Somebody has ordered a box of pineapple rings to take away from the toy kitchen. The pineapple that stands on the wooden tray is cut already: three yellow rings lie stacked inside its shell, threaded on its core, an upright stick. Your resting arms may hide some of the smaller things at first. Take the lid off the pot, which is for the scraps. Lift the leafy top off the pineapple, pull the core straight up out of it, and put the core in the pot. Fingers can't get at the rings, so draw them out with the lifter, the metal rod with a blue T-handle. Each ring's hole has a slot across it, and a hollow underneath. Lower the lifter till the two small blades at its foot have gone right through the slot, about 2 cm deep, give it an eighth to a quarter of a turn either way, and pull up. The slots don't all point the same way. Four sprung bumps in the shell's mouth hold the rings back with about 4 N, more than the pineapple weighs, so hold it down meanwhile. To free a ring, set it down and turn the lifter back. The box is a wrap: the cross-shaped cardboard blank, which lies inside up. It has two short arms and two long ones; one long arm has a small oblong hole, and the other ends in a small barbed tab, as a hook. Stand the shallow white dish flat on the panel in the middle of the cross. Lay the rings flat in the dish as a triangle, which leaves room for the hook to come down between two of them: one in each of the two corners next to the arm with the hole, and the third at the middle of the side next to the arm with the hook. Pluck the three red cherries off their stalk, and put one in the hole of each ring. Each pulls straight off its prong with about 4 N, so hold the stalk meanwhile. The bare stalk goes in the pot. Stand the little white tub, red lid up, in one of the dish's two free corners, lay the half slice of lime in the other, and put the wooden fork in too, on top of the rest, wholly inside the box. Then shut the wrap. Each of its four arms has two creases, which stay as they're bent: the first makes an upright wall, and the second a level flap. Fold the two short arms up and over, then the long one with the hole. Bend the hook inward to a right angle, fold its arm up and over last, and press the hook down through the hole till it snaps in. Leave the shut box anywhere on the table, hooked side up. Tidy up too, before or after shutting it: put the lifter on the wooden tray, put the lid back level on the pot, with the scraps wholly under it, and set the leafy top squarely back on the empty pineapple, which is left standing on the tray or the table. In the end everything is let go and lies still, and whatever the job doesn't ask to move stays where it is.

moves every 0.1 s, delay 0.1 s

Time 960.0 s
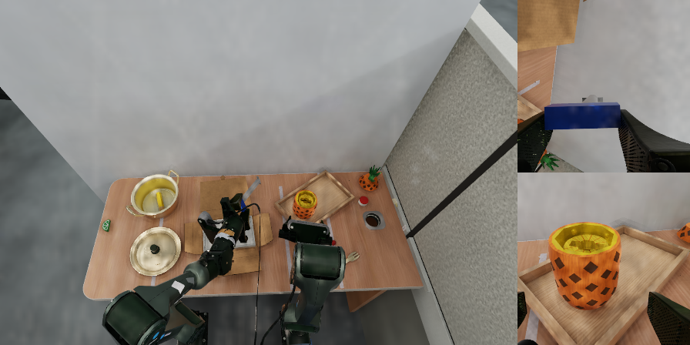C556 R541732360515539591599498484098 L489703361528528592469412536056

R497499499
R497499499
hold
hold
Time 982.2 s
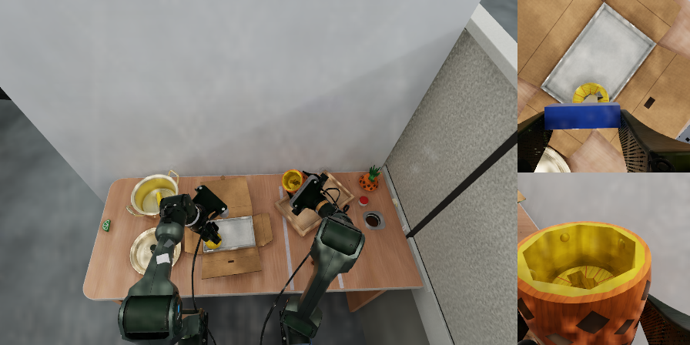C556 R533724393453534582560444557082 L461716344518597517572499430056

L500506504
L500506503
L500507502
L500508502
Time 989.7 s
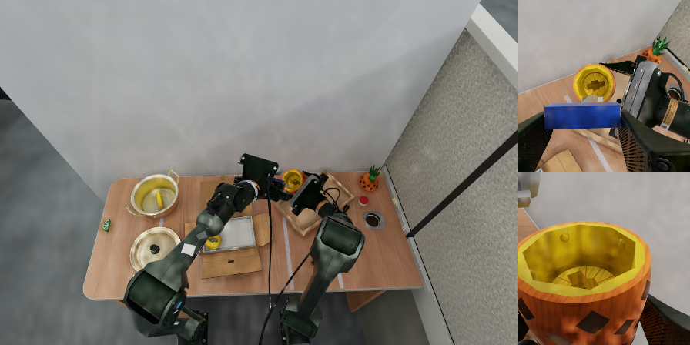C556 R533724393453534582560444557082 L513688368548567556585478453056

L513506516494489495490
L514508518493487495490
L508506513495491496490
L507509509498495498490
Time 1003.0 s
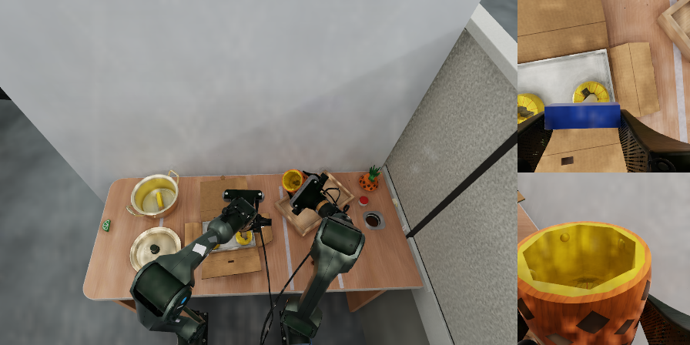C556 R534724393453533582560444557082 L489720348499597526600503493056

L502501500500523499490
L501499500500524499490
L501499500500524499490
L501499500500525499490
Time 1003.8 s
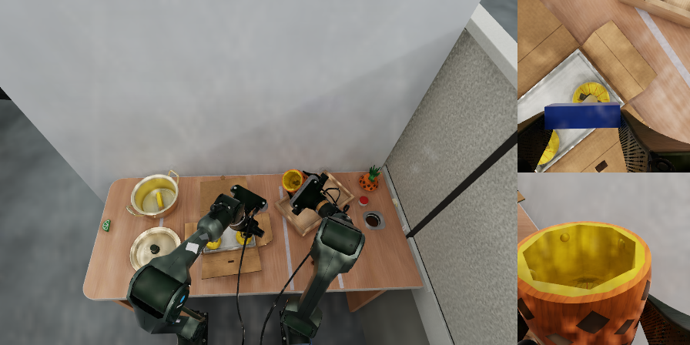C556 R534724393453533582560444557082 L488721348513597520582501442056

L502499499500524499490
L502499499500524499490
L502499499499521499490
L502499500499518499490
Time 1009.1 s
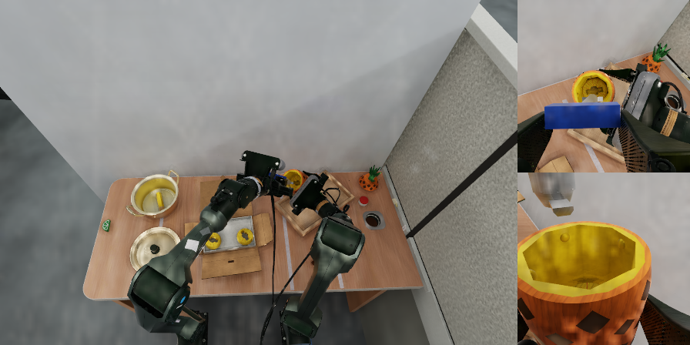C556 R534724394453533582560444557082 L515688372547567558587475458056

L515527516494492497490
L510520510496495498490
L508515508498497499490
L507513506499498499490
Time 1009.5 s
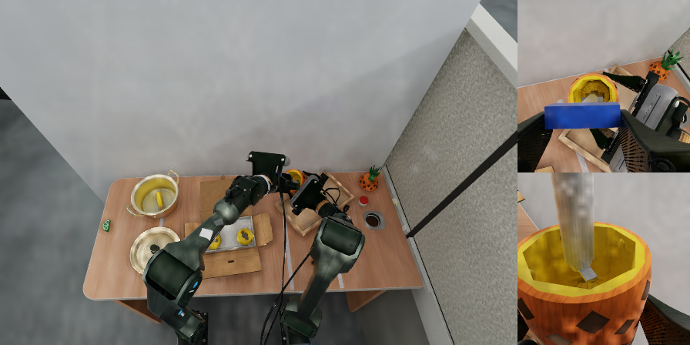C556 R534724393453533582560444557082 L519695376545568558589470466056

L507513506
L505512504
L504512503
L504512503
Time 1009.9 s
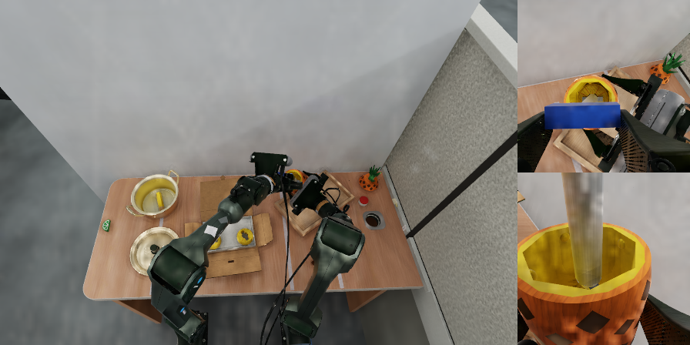C556 R534724393453533582560444557082 L521697378545568558589469467056

L504513503
L503513503
L503513502
L503511501
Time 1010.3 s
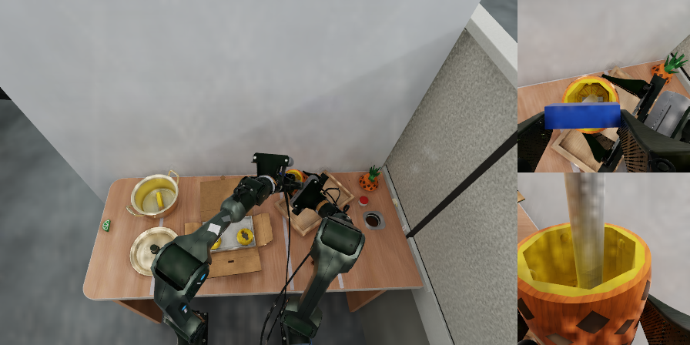C556 R534724393453533582560444557082 L522700379545568558589470467056

L502509500
L500507499
L499506499
L499506499
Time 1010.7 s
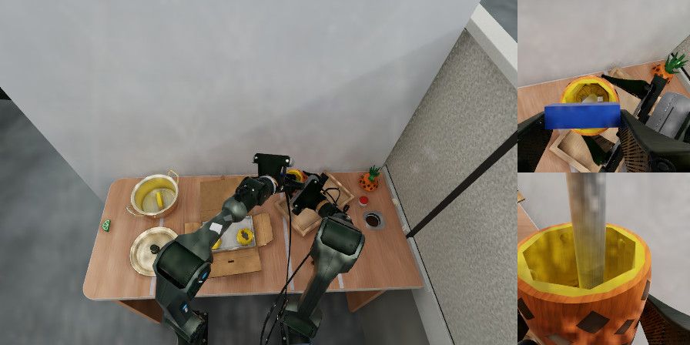C556 R534724393453533582560444557082 L523701380545568558589469467056

L499506499
L499505499
L500503499
L500501500
hold
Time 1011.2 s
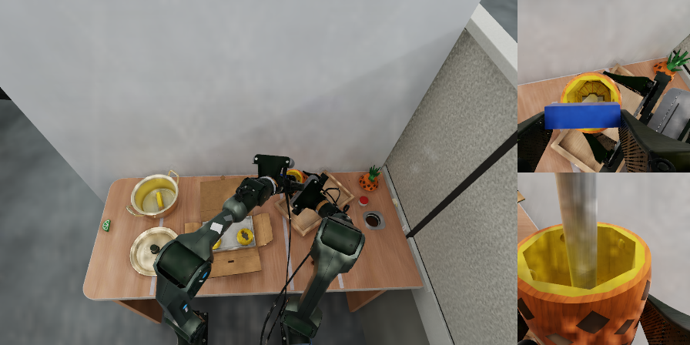C556 R534724393453533582560444557082 L523702379544568558589470467056

hold
L501501500500498499490
L502501501
L503502501
L503503502499499500490
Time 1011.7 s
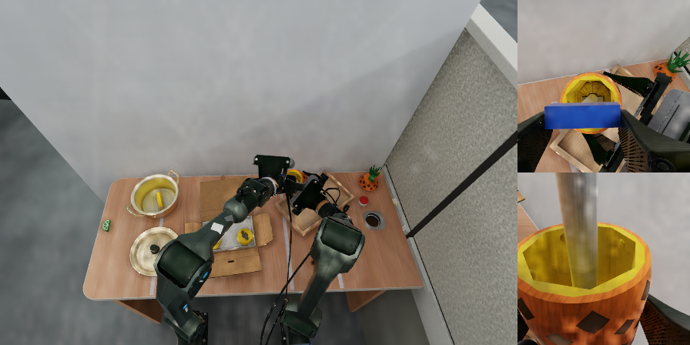C556 R534724393453533582560444557082 L523702379544568558590470468056

L503504502
L503504503
L504503504
L505504504
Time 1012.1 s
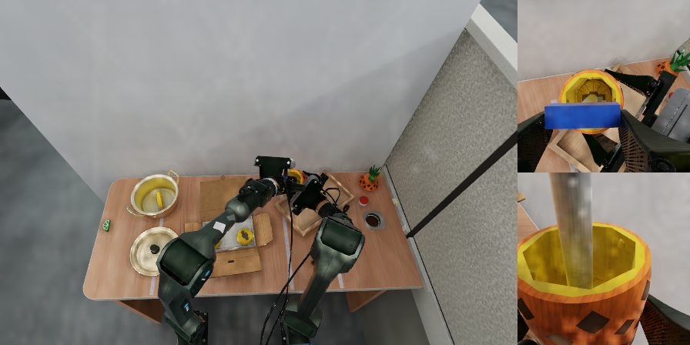C556 R534724393454534582560444557082 L524704380543569558590469469056

L504503504
R499497500 L504504505
R498496500 L505506506
R498497500 L504506506
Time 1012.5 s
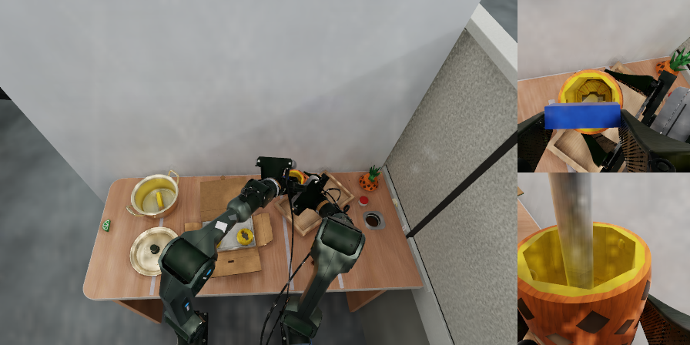C556 R535725393455535582560444557082 L525705380544569558590469469056

R497496500 L503505506
R495495500 L502504506
R495495500 L500500500
R495495500
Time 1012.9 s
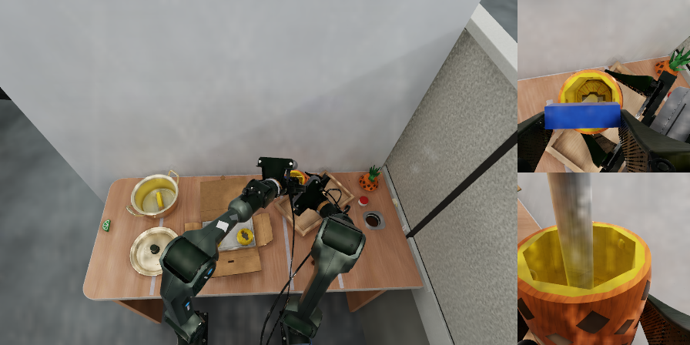C556 R536725393456536582561444557082 L526706380544569558590469469056

R496495500
R496496500
hold
R505505500498501498490 L500502499
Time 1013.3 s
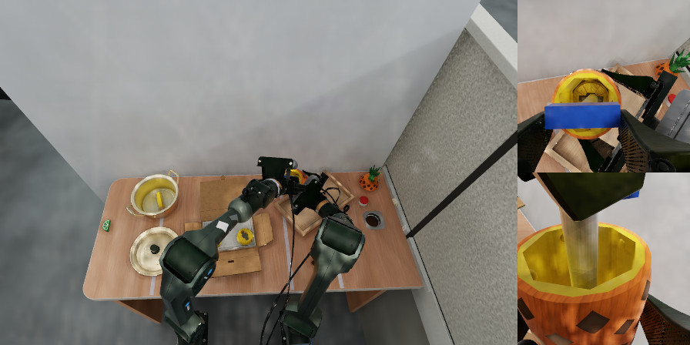C556 R533722393452531582560444557082 L526705381544568559590470468056

R506506500498502498490 L500502499
R506506500498502498490 L500502499
R506506501498502498490
R505505501498502498490 L496494497
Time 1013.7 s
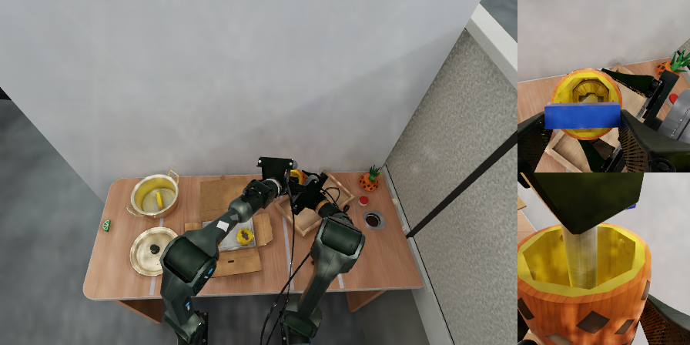C556 R533723393452532582560444557082 L526706381543568559590470469056

R504503501 L492488496
R502502501 L489483495
L487479494
L491486497
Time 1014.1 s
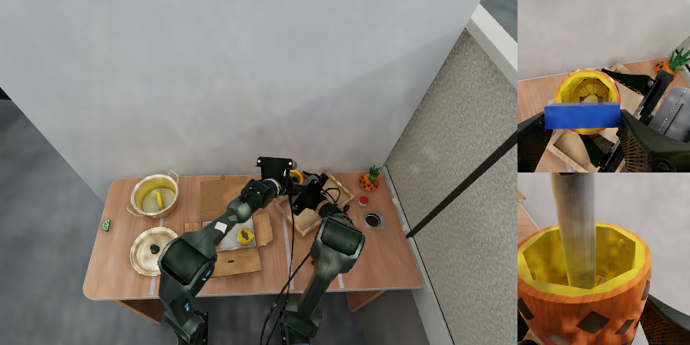C556 R534724393453534582560444557082 L524703379544569558590469469056

L495493500
L498499502
L498499502
L498499502
L498499502
L498499502
L498499502
L498498502
L498499502
L498499502
L498499502
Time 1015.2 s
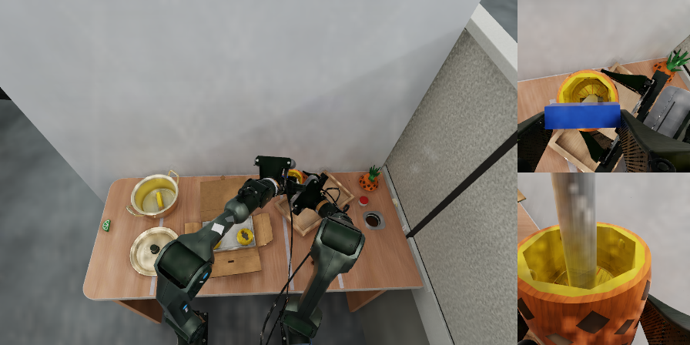C556 R533724394453534582559444557082 L524702379544569558590469469056

L499499501
hold
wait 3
L500499500499497498490
L501498500497494497490
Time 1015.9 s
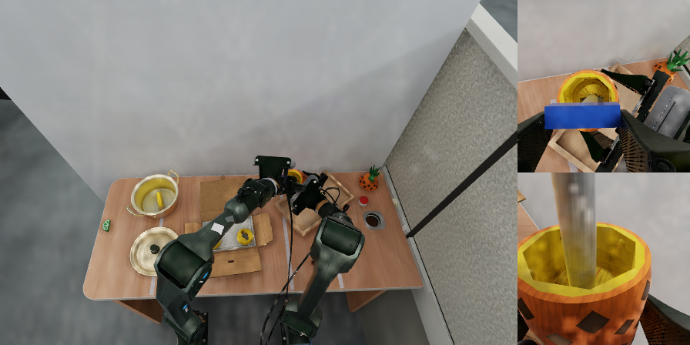C556 R533724394453534582559444557082 L524702379544569558590469469056

L503499499496492496490
L505499497495492496490
L504500497497495497490
L504500497498498499490
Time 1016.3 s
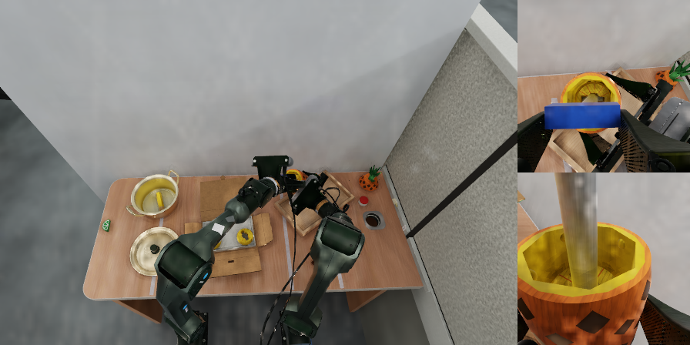C556 R533724394453534582560444557082 L523702379541569560591463479056

L504500497
L504501497
L505502497
L506503498
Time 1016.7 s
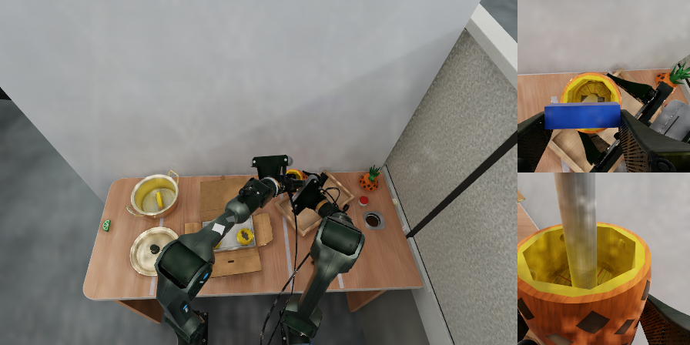C556 R533724394453534582560444557082 L523702379541569560591463480056

L506505499
L506506500
L507506501
L508507502
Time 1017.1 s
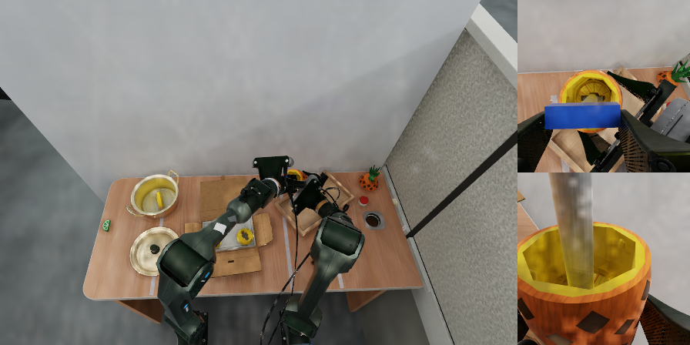C556 R533724394453534582560444557082 L524704380541570559591464480056

L507505501
L507505501
L507505502
L507505501
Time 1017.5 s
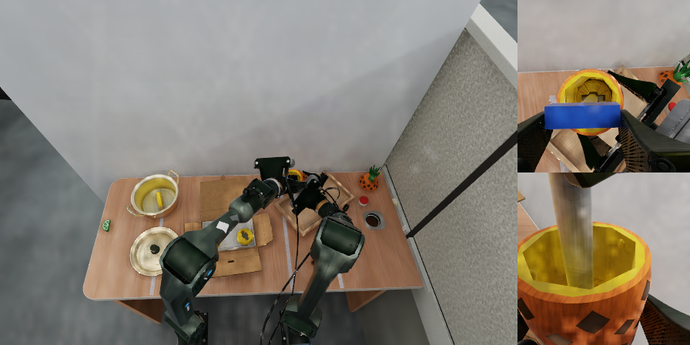C556 R533724394453534582560444557082 L525706380540570559591464480056

L506503500
L505501499
L505500499
L504500499
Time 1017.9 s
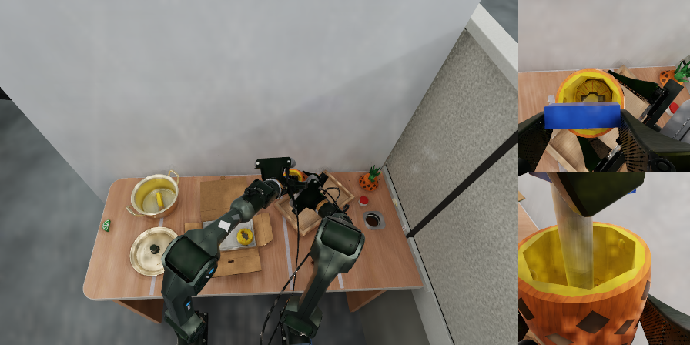C556 R533724394453534582560444557082 L525706381540570559591464480056

L504499499
L503499499
L503499499
L502499499
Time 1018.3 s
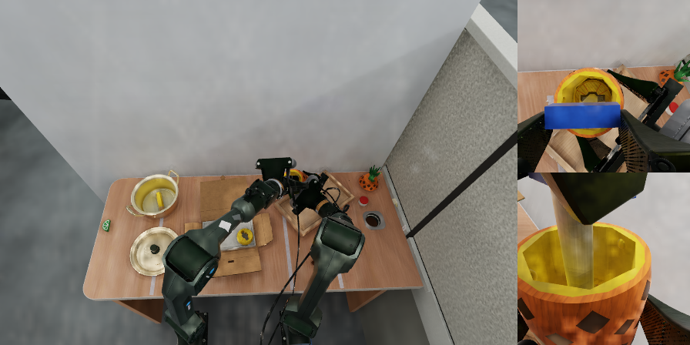C556 R534724394454534582560444557082 L526707381541570559591464480056

hold
hold
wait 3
L500500500498496498490
L500500500496493497490
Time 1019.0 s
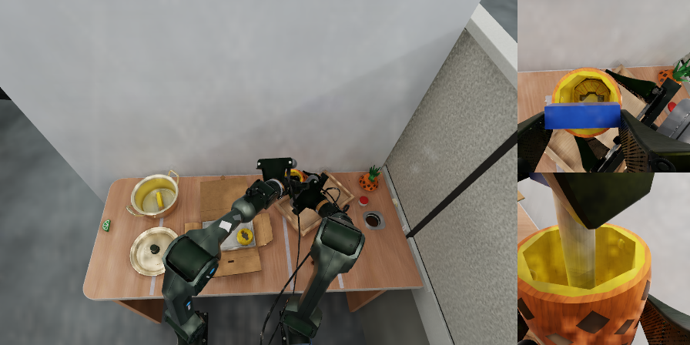C556 R534724394454534582560444557082 L526706380541570559591463480056

L500499500493488494490
L500500500491484493490
L500500500490481492490
L499500500489480492490
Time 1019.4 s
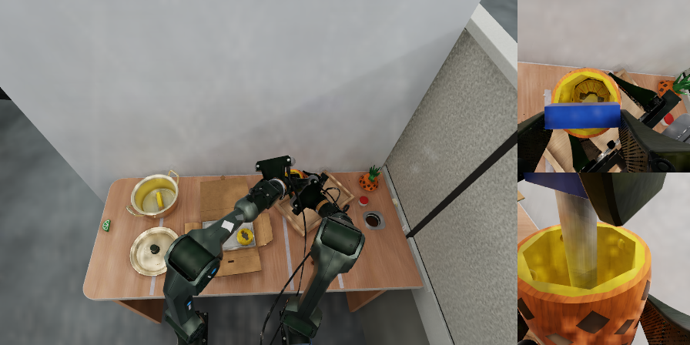C556 R534724394454534582560444557082 L527706381537571560590456498056

L499499501489480492490
L499499501489481492490
L499500501489481492490
L498500500489480492490
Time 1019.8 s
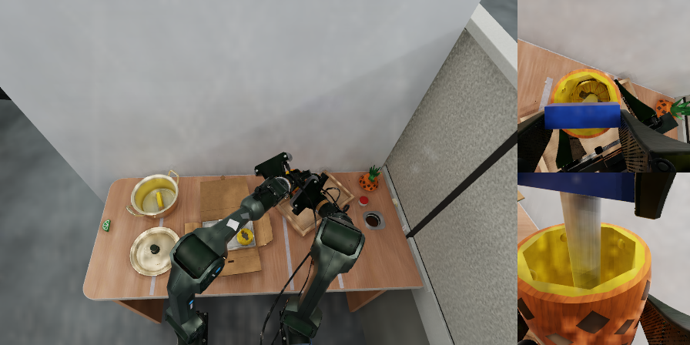C556 R534724394454534582560444557082 L528706381531574559583449520056

L498500500489480492490
L497500500488480492490
L497500501489480492490
L497500501489481493490
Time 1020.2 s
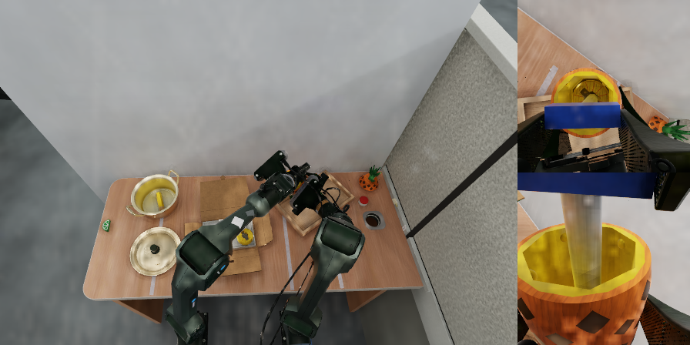C556 R534724394454534582560444557082 L528705382526578557571444543056

L497501500490483494490
L496501499491486495490
L496501499494491497490
L496501499496495499490
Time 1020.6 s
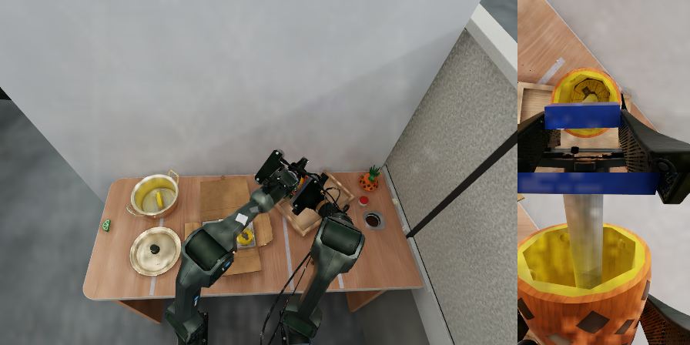C556 R534724394454534582560444557082 L528705382522581554556444561056

L493495497498498500490
L489489494
L486483492
L483477489
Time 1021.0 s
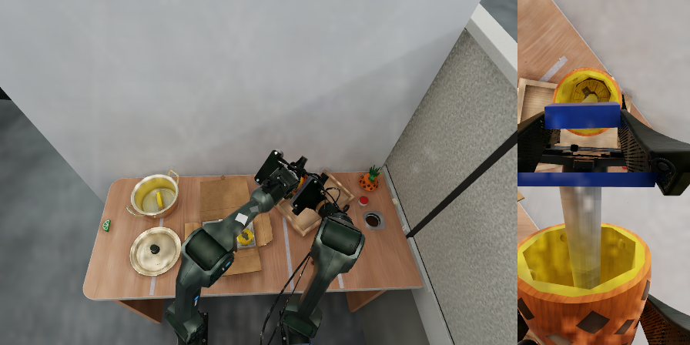C556 R534724394454534582560444557082 L527703381521582554555445562056

L481473487
L480471486
L479469486
L479469486
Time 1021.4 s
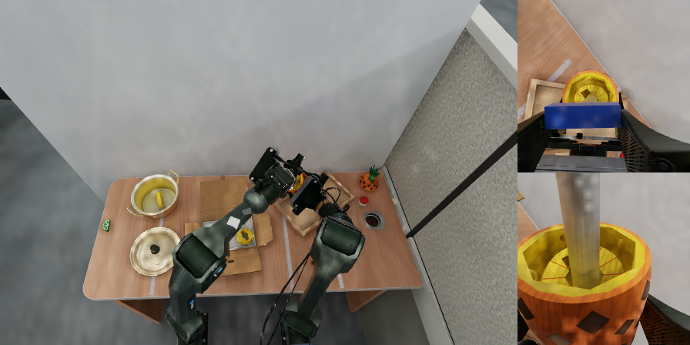C556 R534724394454534582560444557082 L523695377521582554555445562056

L479469486
L479469485
R502502500 L484476489
R502502500 L489487494
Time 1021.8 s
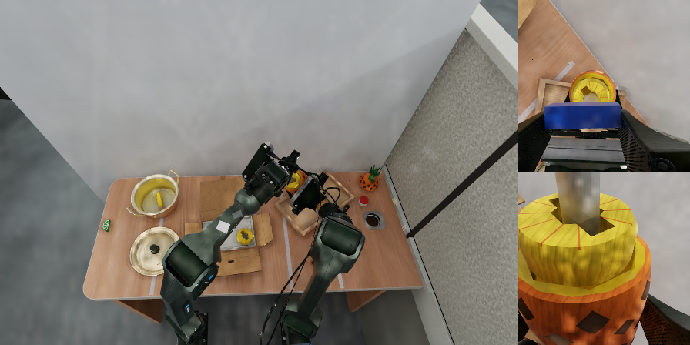C556 R533723394453533582560444557082 L520686373522582553555444562056

R501501500 L492495498
R501501500 L492498499
L493498500
L493498500
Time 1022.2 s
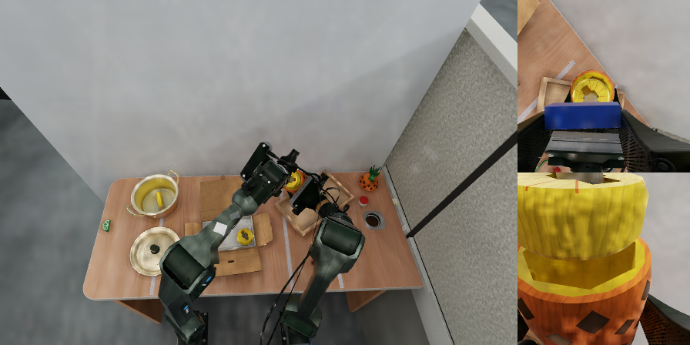C556 R534724394453534582560444557082 L519685372522582553555445562056

L494498500
L495498500
L497498500
hold
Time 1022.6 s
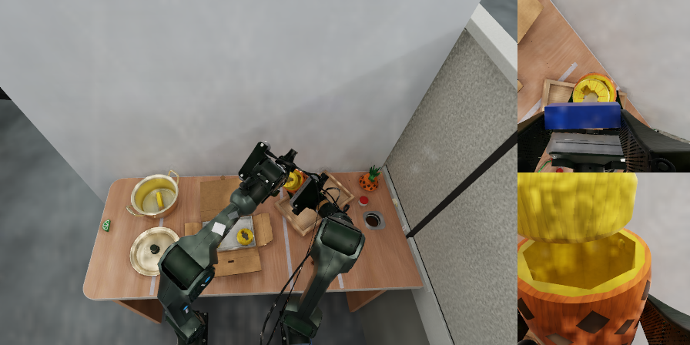C556 R534724394453534582560444557082 L518684372522582553556445562056

hold
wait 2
L491503496499502503490
L482505491497505506490
L472514488496508510490
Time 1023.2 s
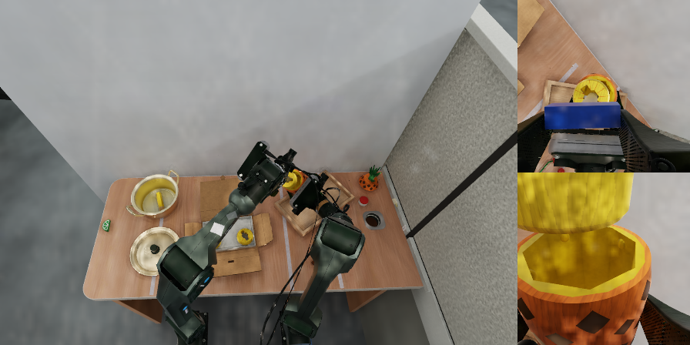C556 R534724394453534582560444557082 L515684371521583552558447562056

L467522487494511513490
L474521490495510511490
L473523489494510512490
L471524488494511512490
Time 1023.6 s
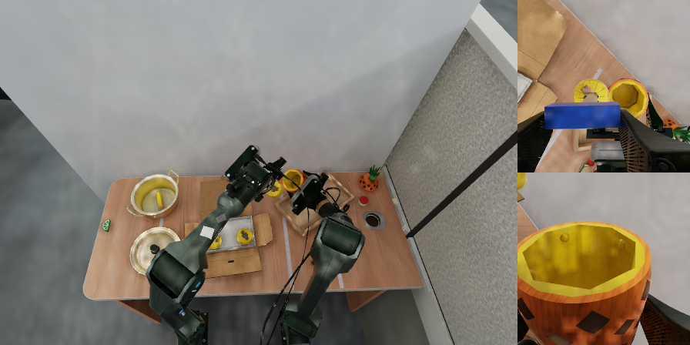C556 R534723394453534582560444557082 L506690368516588545570458557056

L475521490495509510490
L473523489495510511490
L470524488494511512490
L475521490495510510490
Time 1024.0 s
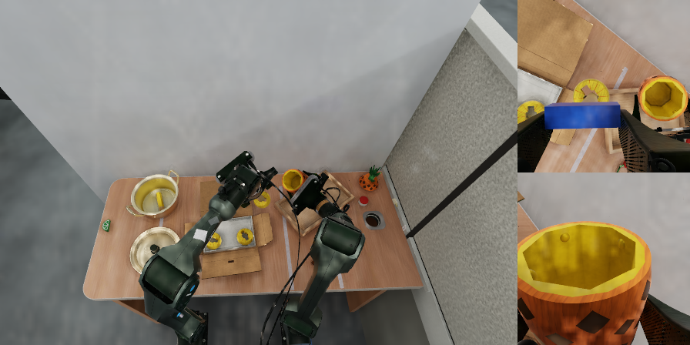C556 R534723394453534582560444557082 L496696364510592538581470550056

L473522489495510511490
L471524488494511512490
L474521490495509510490
L475520491495509510490
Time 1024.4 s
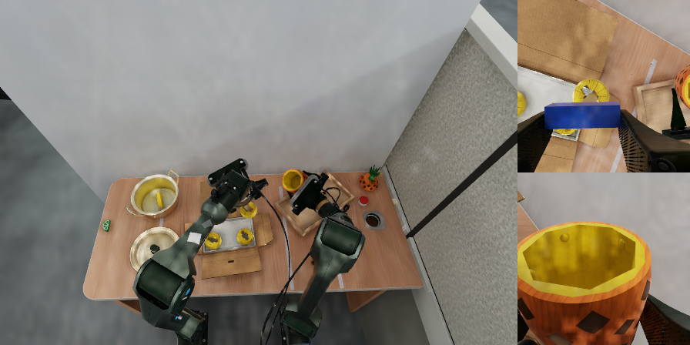C556 R534723394453534582560444557082 L487703360504595532589482542056

L478517492496508509490
L479516493496507509490
L482514494497506508490
L485511495498505506490
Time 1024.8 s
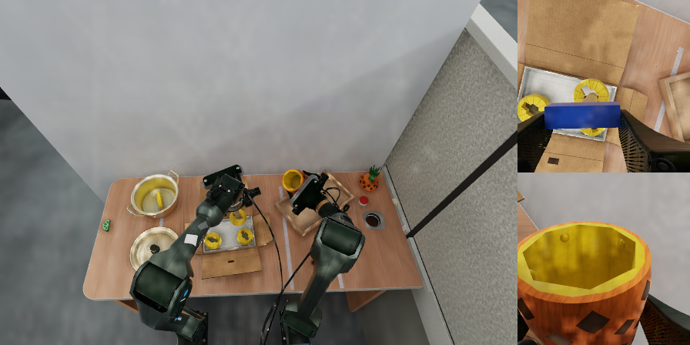C556 R534723394453534582560444557082 L481707357499596527593491535056

L488510496498504505490
L490508497498503504490
L490508498499503504490
L490508497499503504490
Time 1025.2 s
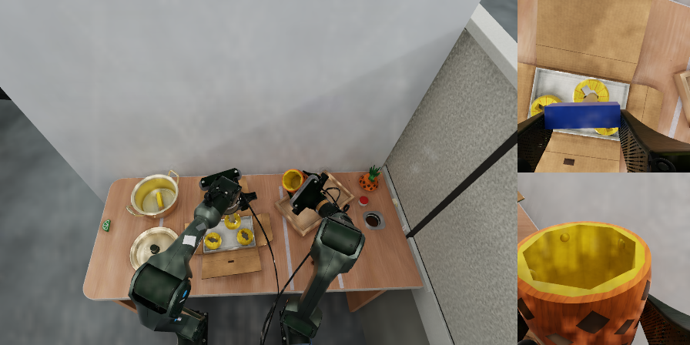C556 R534723394453534582560444557082 L478709356497597525595495532056

L490509497499503504490
L492508498499502504490
L494506500500502503490
L496504501
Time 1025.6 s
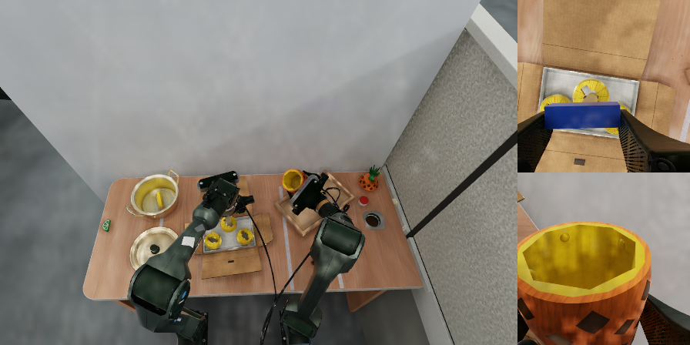C556 R534723394453534582560444557082 L476710355494597524596498529056

L498503501
L498503501
L498503501
L499503501
L499502501
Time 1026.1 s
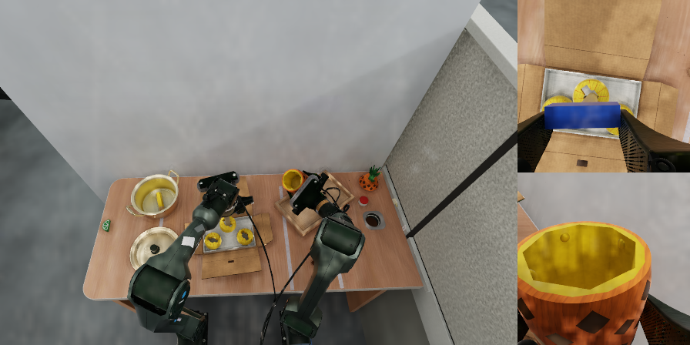C556 R534723394453534582560444557082 L475711355494597524596499528056

hold
hold
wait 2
L501508498
L501515497
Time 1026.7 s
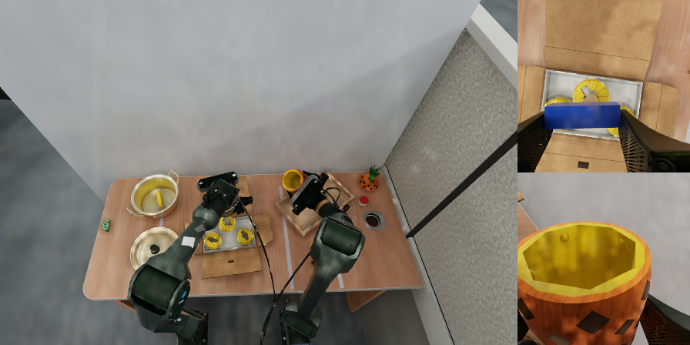C556 R534723394453534582560444557082 L475711355493597525596500528056

L501519498
L501518500
L502513501
L502511502
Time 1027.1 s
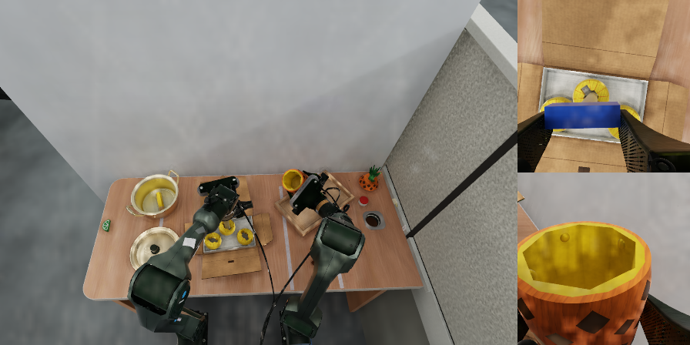C556 R534723394453534582560444557082 L475717354493597525596500528056

L501511503
L501511503
L501509502
L501506500
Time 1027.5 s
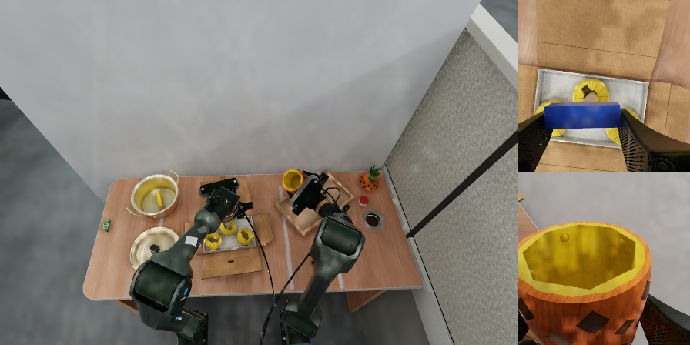C556 R534723394453534582560444557082 L475719355493597525596499527056

L500503500
L500502500499503500490
L500502500499508500490
L500502500499515500490
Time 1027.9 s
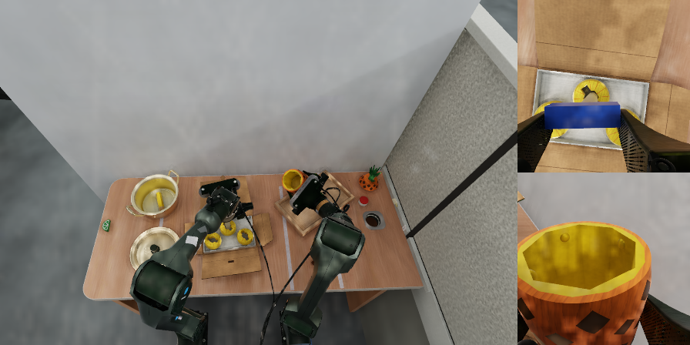C556 R534723394453534582560444557082 L475720356493596525597500525056

L500502500499520500490
L501501499499523499490
L501500500500524499490
L501499500500524499490
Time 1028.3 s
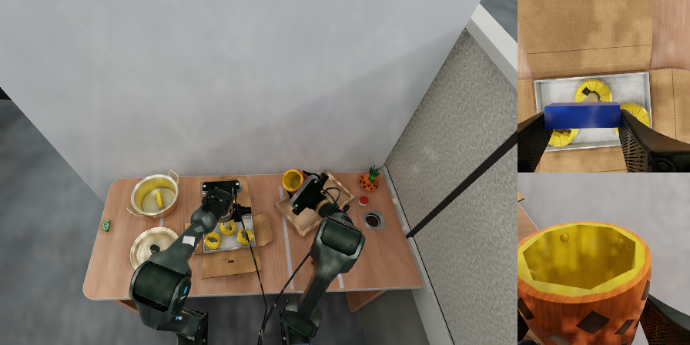C556 R534723394453534582560444557082 L474721355499597525600500501056

L501499500500525499490
L502498500500525499490
L502498500500525499490
L502499500500525499490
